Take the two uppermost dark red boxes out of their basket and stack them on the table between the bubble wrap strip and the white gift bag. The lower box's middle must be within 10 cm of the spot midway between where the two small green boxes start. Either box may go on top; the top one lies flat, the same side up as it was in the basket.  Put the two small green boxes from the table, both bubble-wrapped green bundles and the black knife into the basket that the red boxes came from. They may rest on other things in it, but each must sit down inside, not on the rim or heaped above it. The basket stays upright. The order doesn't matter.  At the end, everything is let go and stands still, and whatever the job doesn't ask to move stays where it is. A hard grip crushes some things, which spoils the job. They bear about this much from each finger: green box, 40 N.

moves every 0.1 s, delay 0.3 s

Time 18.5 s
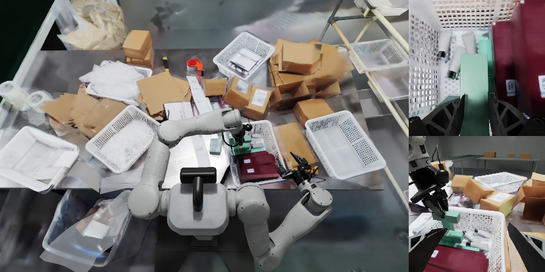C562 R595760360466528590594501535082e561771252 L552795397534594504511500401024e459712363

L504514500
L503508499
L504501499501500499518
L503499500501500499518
L503497499500501499511
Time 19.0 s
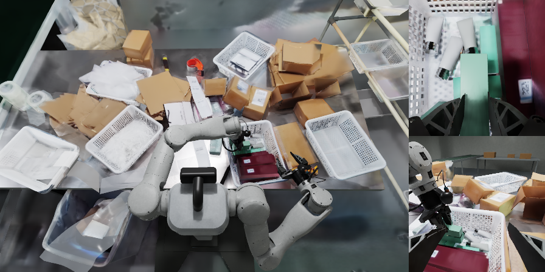C562 R595760360466528590594501535082e561771252 L552810396534594503511499401024e464719362

L503497500
L503497501
L503497501
L503497500
L502497500
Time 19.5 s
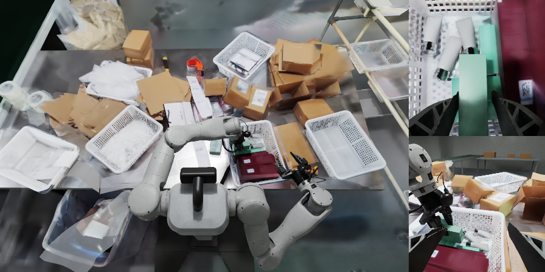C562 R595760360466528590594501535082e561771252 L553811396534594503511500401041e464719362

hold
hold
hold
hold
R496502506499499498500 L497493499
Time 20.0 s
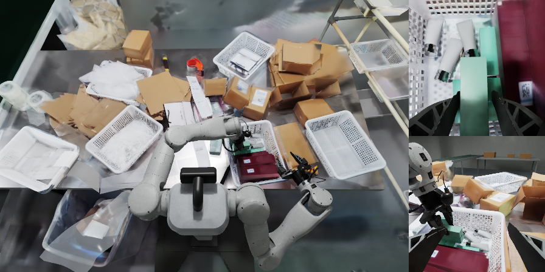C562 R595760360466528590594501535082e562770252 L553810396534594503510500401041e463719362

R491503513497498497500 L494485499
R480505528495495494500e524490501 L479470500499494499500
R472508539493492490500e535489508 L467459499499490498500
R465511542491490489500 L451460497499487497500
R465509545492491489500 L440466494498485496500e426480498
R464509546492490489500 L432475492497482496500e424483490
R464510545491490489500 L429480495498480497500
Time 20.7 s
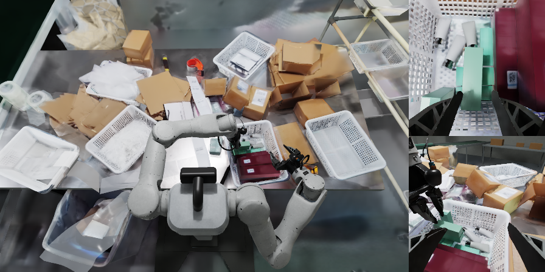C562 R586764375464542583590493543082e575766258 L542795394536593507522498402041e445712363

R463512542491490488500 L429486491497480495500
R460512539491490488500 L429488491497478495500
R459513529492488486500 L427491490497477496500
R459512520493485484500e531461549 L428491490497476495500
R467511511497480481500e527454539 L427491490496476495500
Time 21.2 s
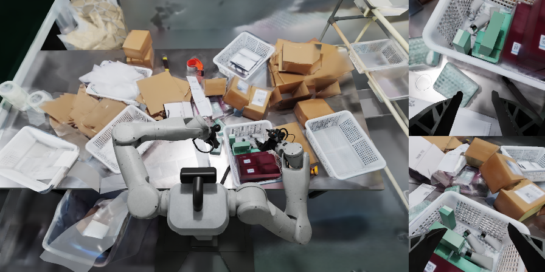C562 R569769396462561570581485557082e595759276 L511786390540591514551491414041e411707356

R476508505502476479500 L427491490496476495500
R478508501502475479500 L428491490497475495500
R477508499502475478500 L429492489497476495500
R476507498503475479500 L429491489497477495500
R473506496503474480500 L428491489497478496500
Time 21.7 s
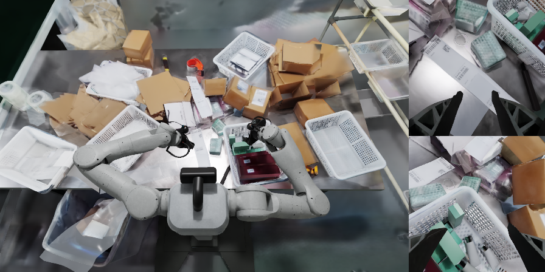C562 R552775403465577553548466581082e608741298 L474781385539588525580480443041e382708329

R471505494503474480500 L429491490498480496500
R470505492503474480500 L429491490498481496500
R470506490503474480500 L434492491498483496505
R470507489503474480500 L439492492499486496500e507495455
R470507488503474480500 L457495494500491498500e506488471
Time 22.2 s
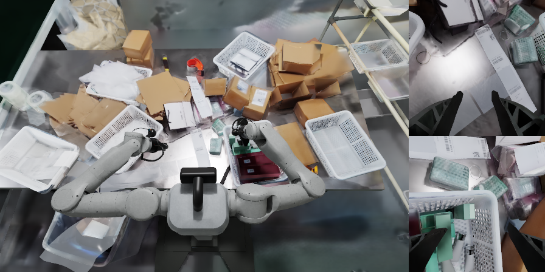C562 R540780401476588542490455589082e606738315 L438777380535587534593472477041e371715293

R470507488503474480500e483491535 L469505490497494501500
R471509489503474479500e484480536 L488503494498498499500
R475509491503474478500 L495501498
R478511491503474479500 L498502498
R481513493503474479500 L498502498e500491500
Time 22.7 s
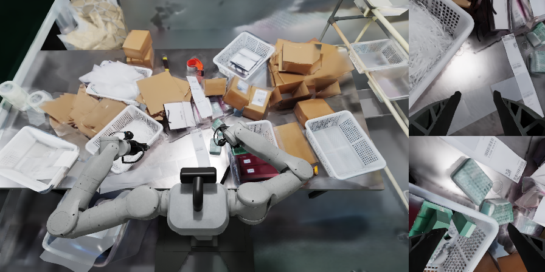C562 R525784396492592538435466568082e597738331 L417774377532586539594468494046e373715276

R483520492502477480500e474475530 L499501499e500490500
R484525494503479481500e471483527 L498504497
R488539495502482484500
R491551495501485487500
R497542495500490491500
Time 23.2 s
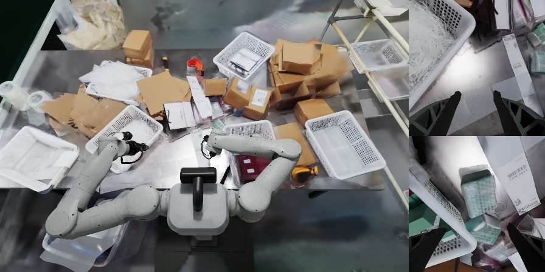C562 R514792391508590542405495529082e586727348 L416774377532586539594467494046e373714275

R501528496499494494500e487494509
R501512500500497497500e492489507 Le500492501
R502502502 Le500492501
L499502498
hold
